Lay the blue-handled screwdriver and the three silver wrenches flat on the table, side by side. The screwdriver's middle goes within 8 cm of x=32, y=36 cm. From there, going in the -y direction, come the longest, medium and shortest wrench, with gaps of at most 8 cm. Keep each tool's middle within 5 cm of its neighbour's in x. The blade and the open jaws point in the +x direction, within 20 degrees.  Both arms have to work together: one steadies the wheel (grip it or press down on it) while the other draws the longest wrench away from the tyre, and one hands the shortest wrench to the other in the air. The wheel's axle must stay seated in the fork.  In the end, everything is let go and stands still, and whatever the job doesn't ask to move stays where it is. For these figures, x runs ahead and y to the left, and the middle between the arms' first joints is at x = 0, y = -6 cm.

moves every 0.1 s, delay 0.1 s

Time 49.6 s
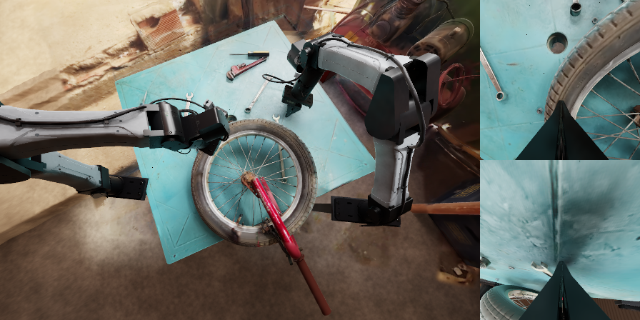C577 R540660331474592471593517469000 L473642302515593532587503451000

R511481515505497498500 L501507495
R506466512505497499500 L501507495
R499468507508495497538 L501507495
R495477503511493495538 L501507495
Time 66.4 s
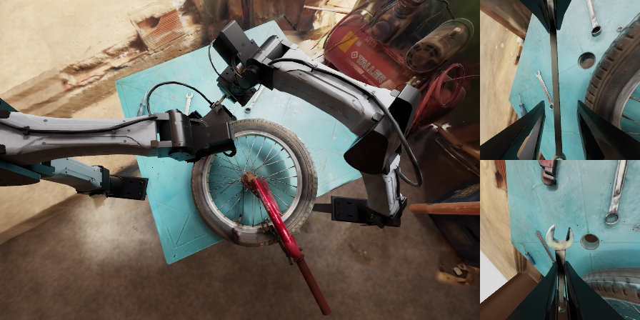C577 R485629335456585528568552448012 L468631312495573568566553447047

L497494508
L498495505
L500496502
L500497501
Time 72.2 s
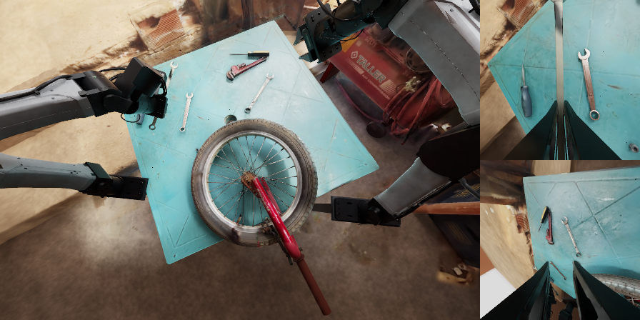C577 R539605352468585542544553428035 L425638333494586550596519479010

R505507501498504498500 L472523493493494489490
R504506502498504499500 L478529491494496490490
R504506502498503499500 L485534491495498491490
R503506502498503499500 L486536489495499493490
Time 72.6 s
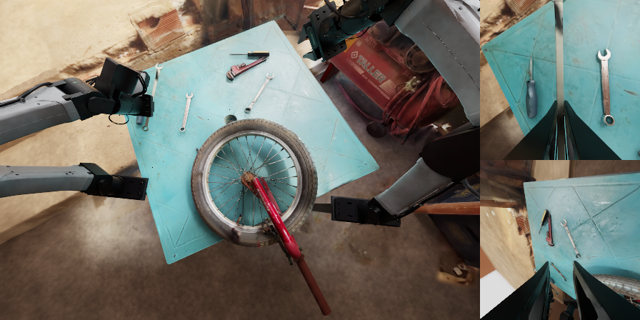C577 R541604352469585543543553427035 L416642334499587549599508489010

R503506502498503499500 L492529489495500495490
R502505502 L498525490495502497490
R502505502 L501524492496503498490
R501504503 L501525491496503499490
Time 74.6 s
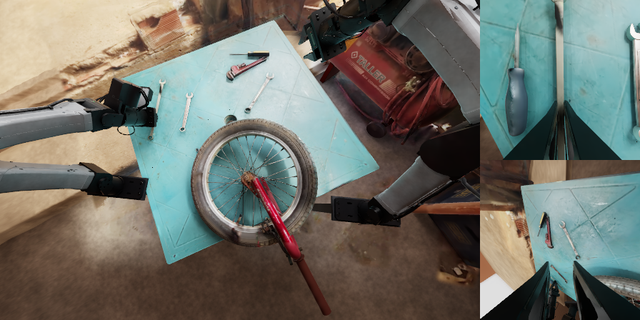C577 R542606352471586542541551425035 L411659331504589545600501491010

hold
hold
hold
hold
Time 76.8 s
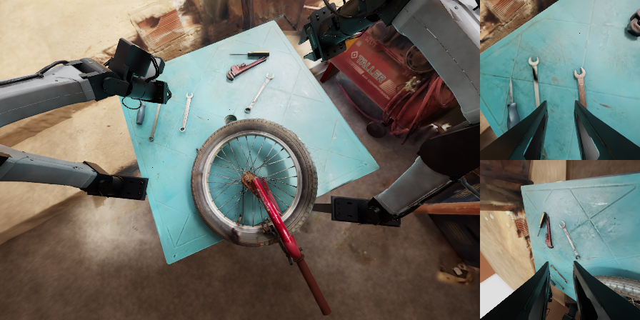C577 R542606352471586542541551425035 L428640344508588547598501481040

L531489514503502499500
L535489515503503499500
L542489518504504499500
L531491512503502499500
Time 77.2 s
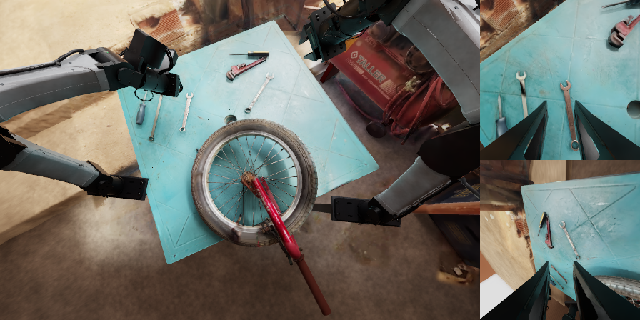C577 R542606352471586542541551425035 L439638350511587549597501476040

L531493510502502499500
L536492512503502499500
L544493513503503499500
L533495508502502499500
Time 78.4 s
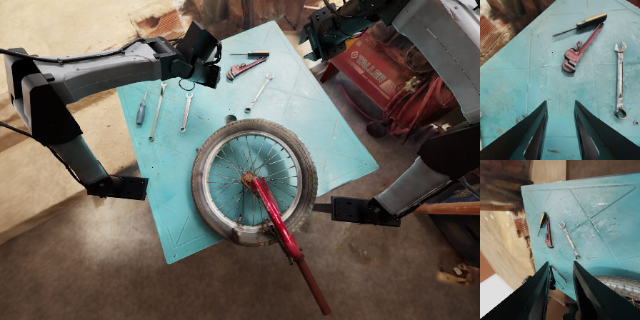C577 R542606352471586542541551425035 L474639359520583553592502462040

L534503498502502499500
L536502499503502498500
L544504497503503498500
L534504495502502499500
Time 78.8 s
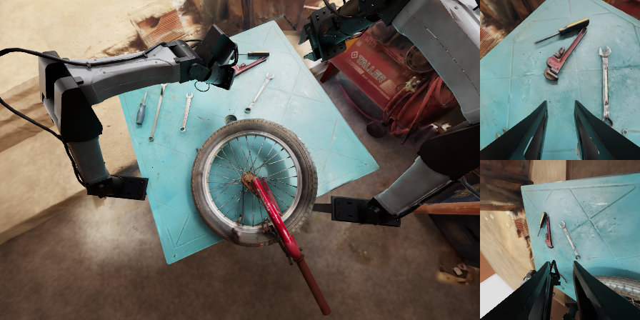C577 R542606352471586542541551425035 L484640360523581553591502458040

L534505494502502498500
L535505494502502498500
L538506493502502498500
L534507491502502498500
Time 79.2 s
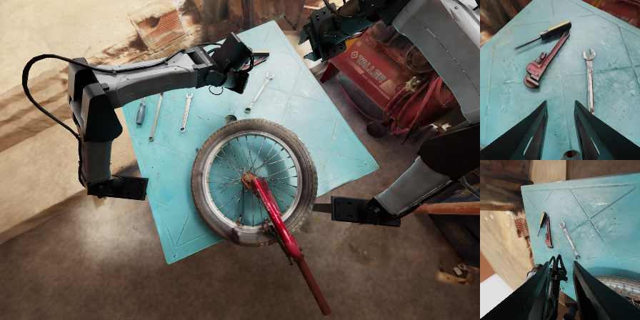C577 R542606352471586542541551425035 L495643359526580554589502454040

L527506491
L522504493501501499500
L520502494
L517502494501500499500
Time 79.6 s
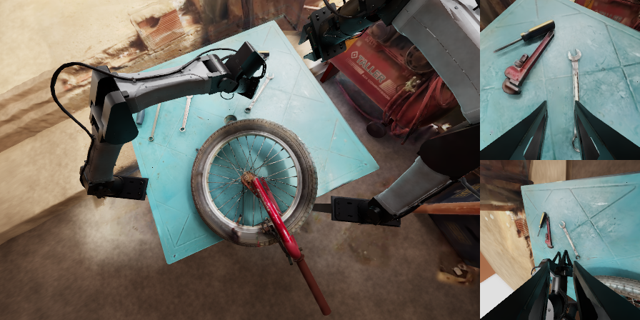C577 R542606352471586542541551425035 L505647356529579554587501451040

L515502494
L513501494501500499500
L512501494
L513501494
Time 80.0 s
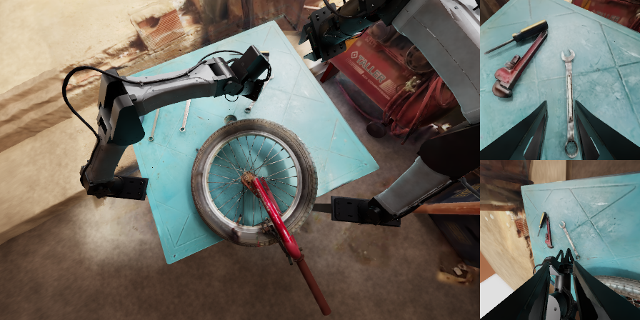C577 R542606352471586542541551425035 L509648355530579554586502450040

L513501494501500498500
L511501495
L508500496
L507500497
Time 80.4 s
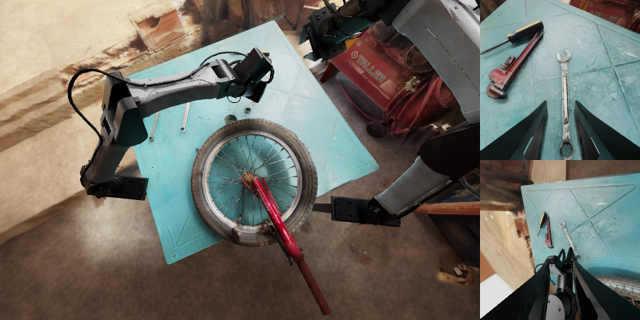C577 R542606352471586542541551425035 L511649354531578554586502449040

L506500497
L506500497
L506500497
L505500497
L504499499
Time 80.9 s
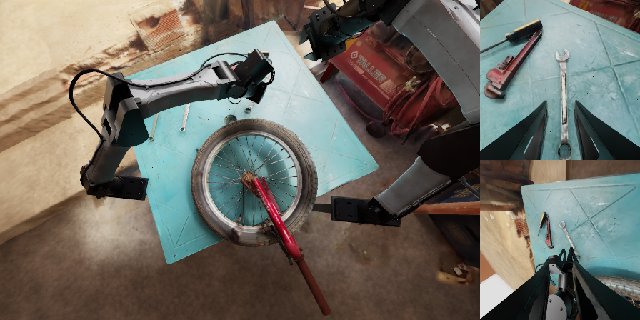C577 R542606352471586542541551425035 L511649354531578554586501449040

L502497501
L501497501
hold
hold
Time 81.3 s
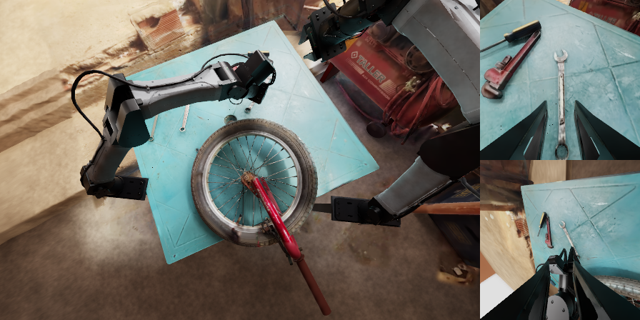C577 R542606352471586542541551425035 L512649354531578555586501450040

hold
L501509501
L502516502
L500524501
L497528499498500503500
L494527498498500504500
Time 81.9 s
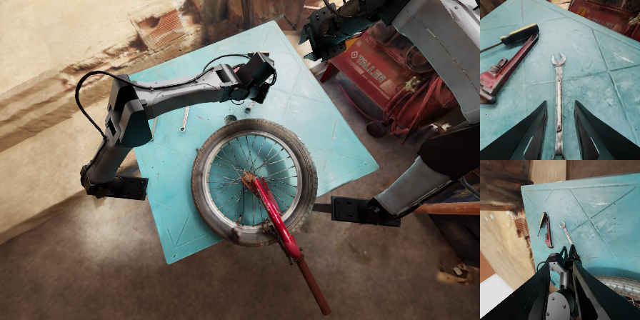C577 R542606352471586542541551425035 L514651355533576556586499450040

L493525497498500504500
L492523497498500504500
L492522496498500504500
L492523496498500504500
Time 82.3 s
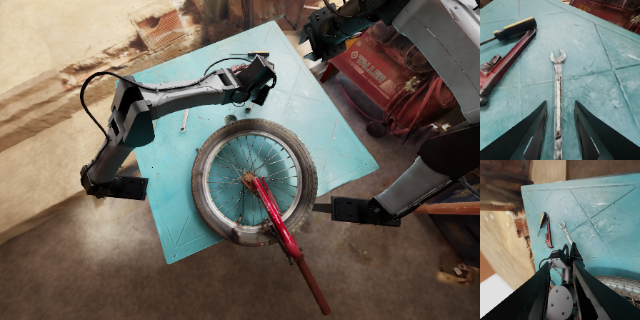C577 R542606352471586542541551425035 L515654355533576556586499450040

L492524496498500504500
L492524496498500504500
L492521496498500504500
L492518496498500504500
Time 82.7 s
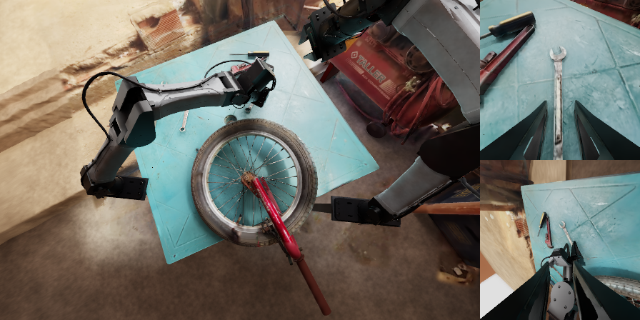C577 R542606352471586542541551425035 L515656355534576556586499450040

L492515496498500504500
L492514496498500504500
L494511496498500503500
L496507498
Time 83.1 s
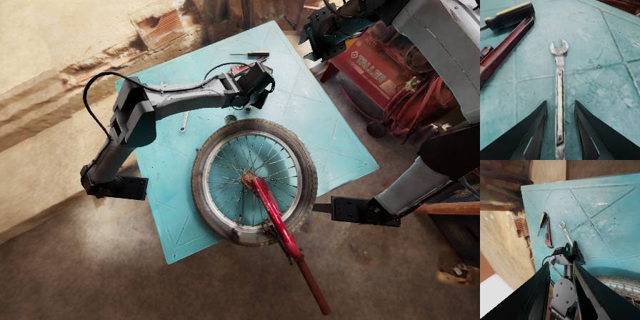C577 R542606352471586542541551425035 L514659355532577556587500450040

L497505498
L497505498
L497505498
L497504498
L497504499
L498504499499501501460
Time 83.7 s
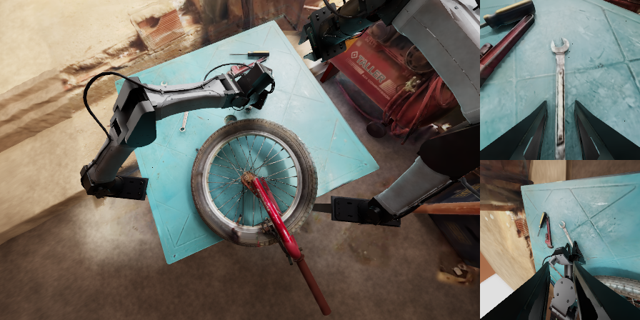C577 R542606352471586542541551425035 L513659355532577556587500450040

L498504498499501501460
L497504499499501502485
L498504498498501501487
L498504498499501501487
L498504498499501501487
L497489499
L496474499
L483456502499498500490
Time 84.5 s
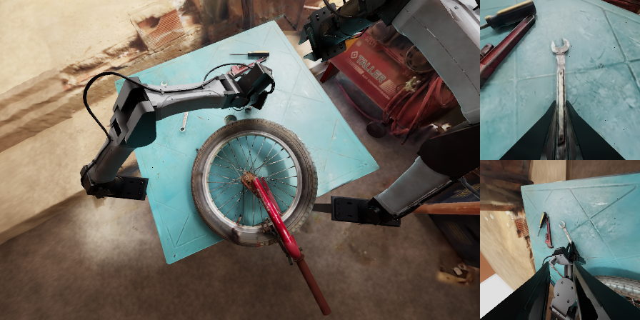C577 R542606352471586542541551425035 L513659354531577556587501451013

L472439507500496498490
L467436509502494495490
L464436515505492492490
L464438517506491490490
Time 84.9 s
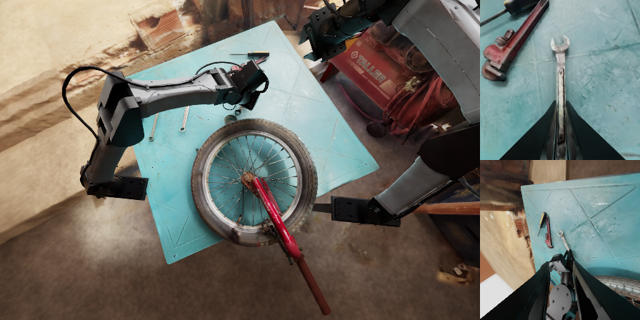C577 R542606352471586542541551425035 L501656351522583552588507452013

L476444516506493490490
L476447513507493490490
L472450511507493490490
L465450509507492491490
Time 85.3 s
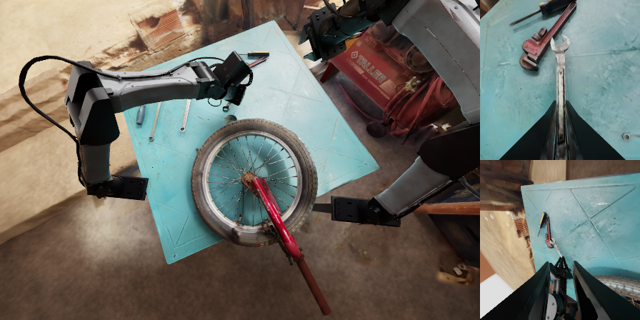C577 R542606352471586542541551425035 L490651352519583553590506458013

L474450512508493491490
L474451511508492491490
L471456508508492491490
L464458506508491492490
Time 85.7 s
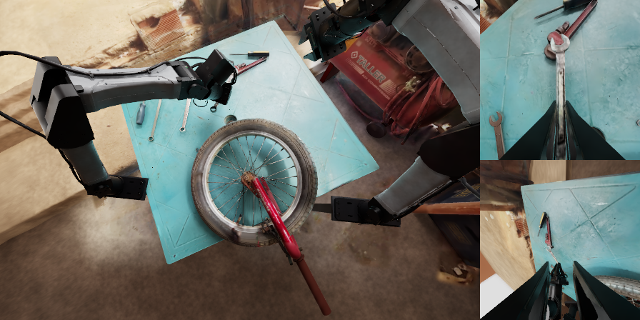C577 R542606352471586542541551425035 L478648351516583554593506463013

L473458509508492492490
L473460508508492492490
L471463505508493491490
L463466502508492492490
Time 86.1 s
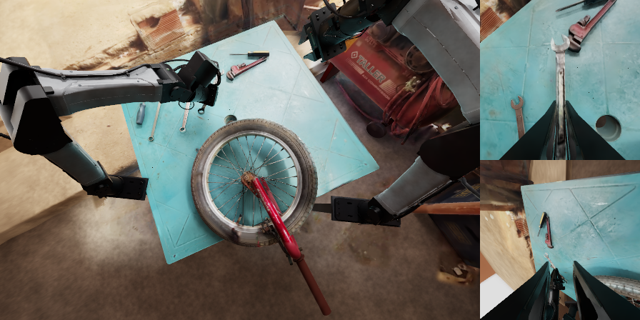C577 R542606352471586542541551425035 L468646349514583555594506468013

L473466505508493492490
L475468504509493492490
L472471502509492492490
L464474498508492494490
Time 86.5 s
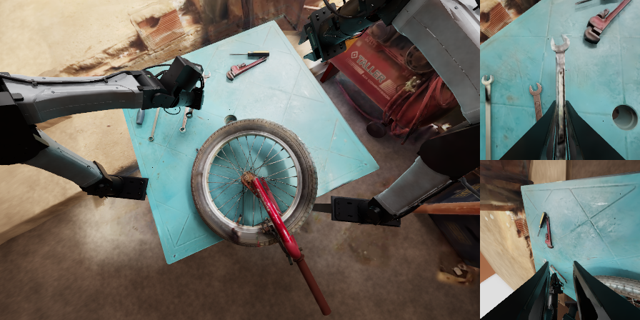C577 R542606352471586542541551425035 L455646345511582556596505473013

L474472504508492493490
L476474503508493493490
L473478500508493493490
L466482496508492494490
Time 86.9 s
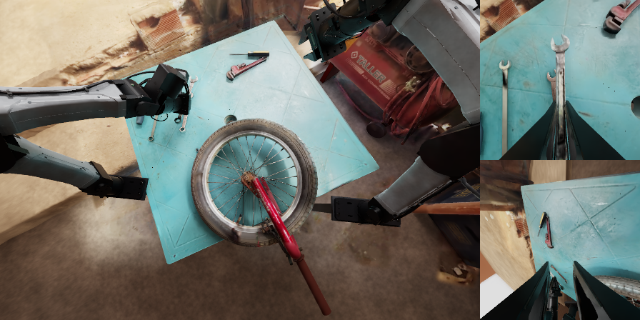C577 R542606352471586542541551425035 L443647340508582557597505478013

L476479501508493494490
L479485502508493494490
L479491501508493493490
L476496499508493494490
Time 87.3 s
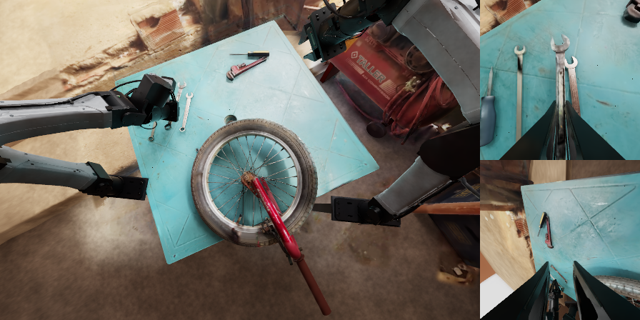C577 R542606352471586542541551425035 L435649336506581558598505483013

L482492502508494495490
L492492507508495495490
L498493511508496494490
L500495512507496495490
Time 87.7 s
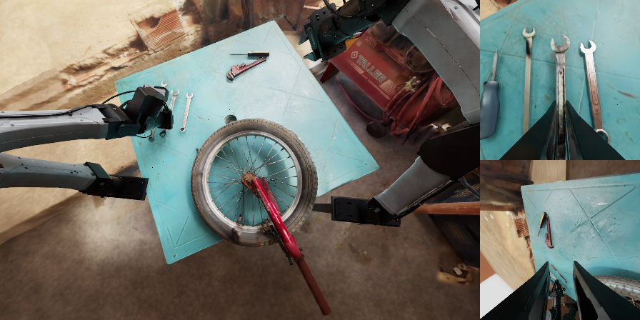C577 R542606352471586542541551425035 L427655332505580559599504486013

L500494511506496496490
L501495511505497497490
L502493512506497496490
L503494513506497497490
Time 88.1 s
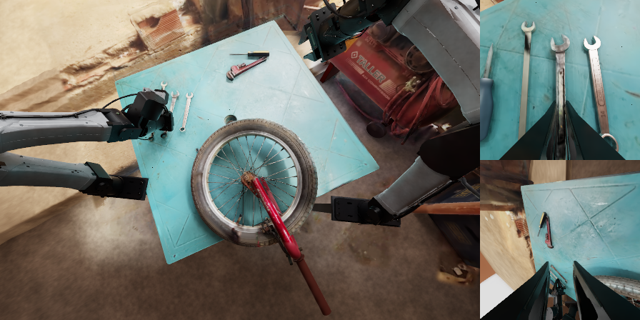C577 R542606352471586542541551425035 L426658332505580560599504487013

L502492512505497497490
L502492512505497497490
L503493512505497496490
L502494512505497497490
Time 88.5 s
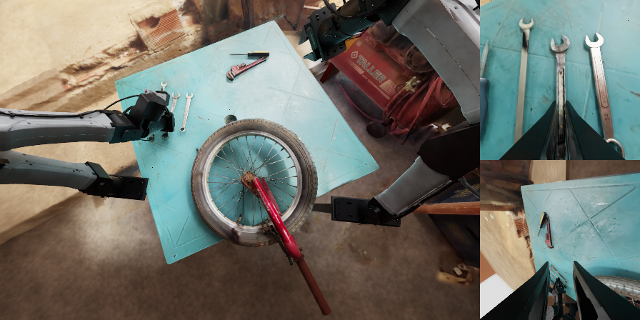C577 R542606352471586542541551425035 L426660332505579561599503488013

L501494510504497497490
L501494508503498498490
L501494507503498498490
L500494507503498498490
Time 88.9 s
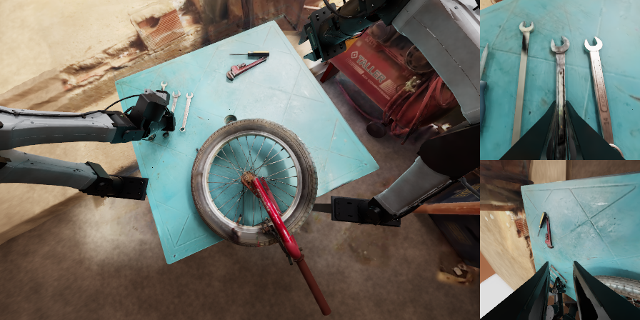C577 R542606352471586542541551425035 L427660333505578562599503488013

L500494507502498498490
L500494507502498498490
L501494506
L502494505
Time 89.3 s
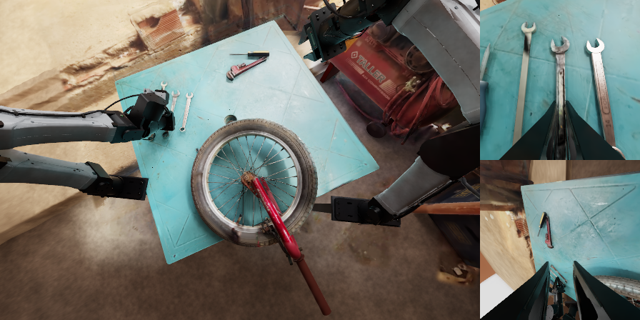C577 R542606352471586542541551425035 L426660334505578563599502489013

L503494504
L503494504
L504494504
L504494504
L504495504
L503495503
L503495503
L502496502
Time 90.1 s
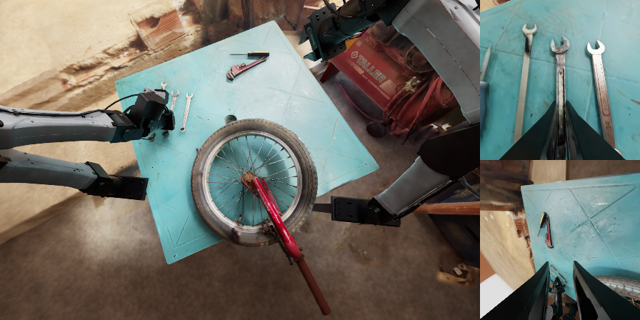C577 R542606352471586542541551425035 L426659334505577563599502490013

L502496502
L501497501
L501498501
hold
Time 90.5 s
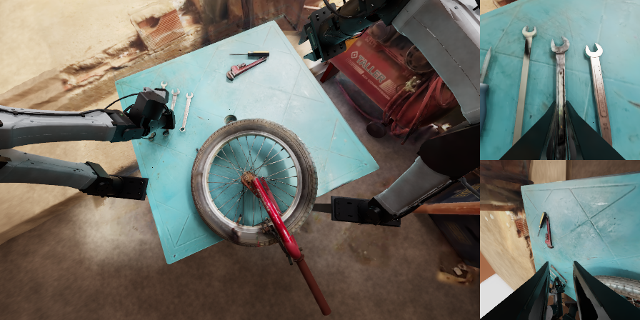C577 R542606352471586542541551425035 L427659335505577563599501490013

hold
L500499500500500500524
L500499500500500500524
L500499500500500500517
L499503497
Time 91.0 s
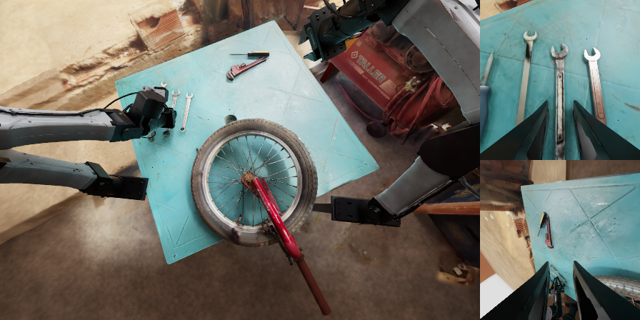C577 R542606352471586542541551425035 L427657336506576565600501490036

L499504497
L499504497
L499492497
L499481497
L499460497
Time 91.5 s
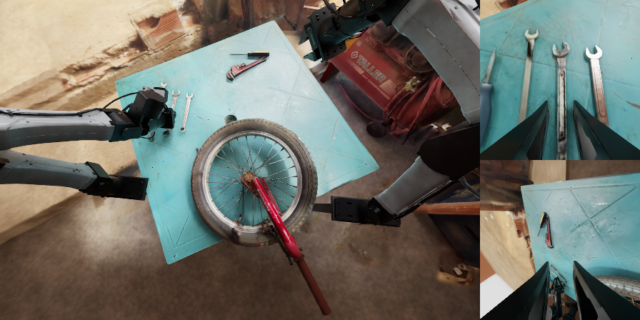C577 R542606352471586542541551425035 L426657335504577563600503490036

L499447497502501498500
L494444491502501497500
L489446486502501497500
L485454482
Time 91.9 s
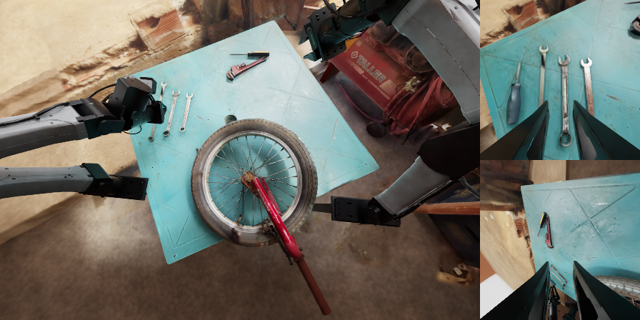C577 R542606352471586542541551425035 L423640332504577563600503490036

L485460481
L491477488
L498490496
hold
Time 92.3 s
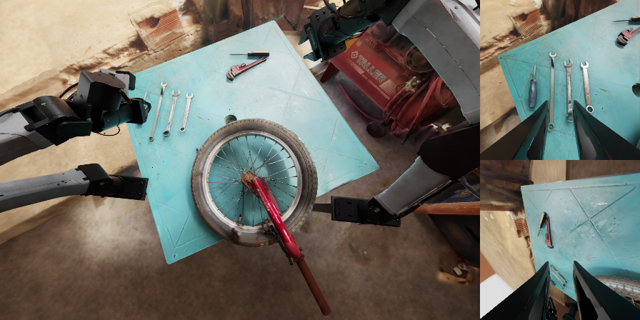C577 R542606352471586542541551425035 L418628327506576565600500491036

L501502499
L501503498
L501502499
L501502499
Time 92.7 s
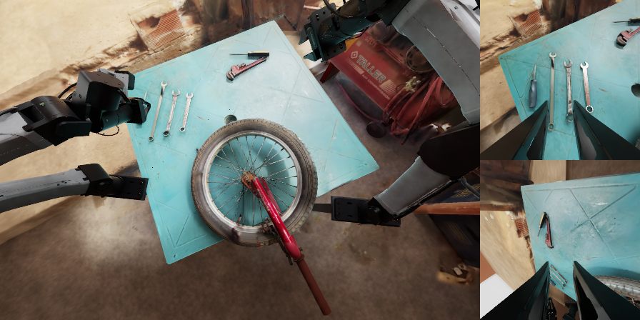C577 R542606352471586542541551425035 L418628327506576565600500491036

L502502499
L501501499
hold
hold
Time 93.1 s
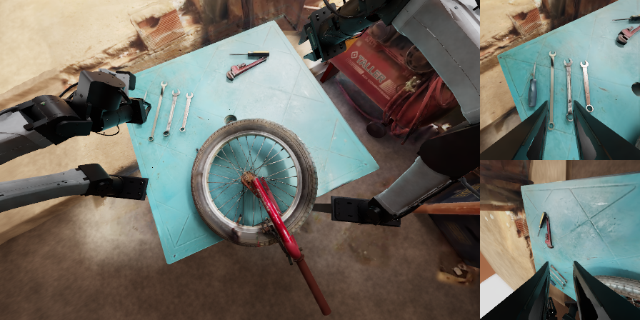C577 R542606352471586542541551425035 L418628326506576564600501490036

hold
hold
hold
hold
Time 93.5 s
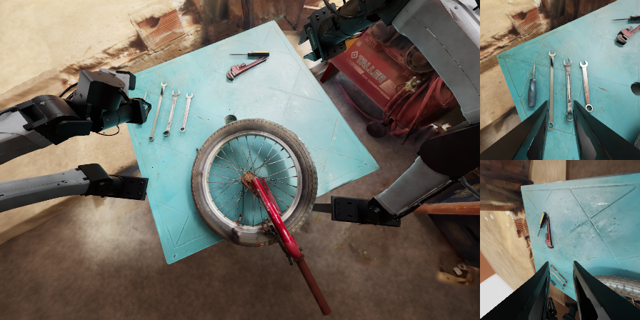C577 R542606352471586542541551425035 L419628326506577564599500490036

hold
hold
hold
hold
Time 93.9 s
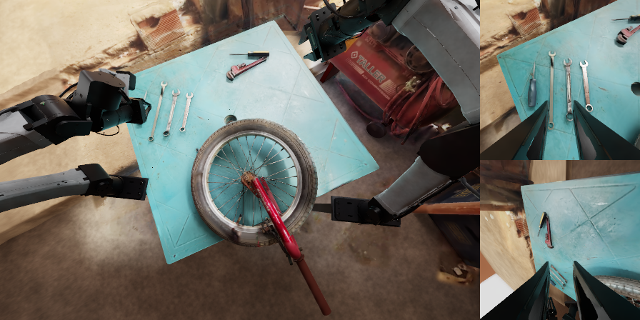C577 R542606352471586542541551425035 L419628326506577564599500490036

hold
hold
hold
hold
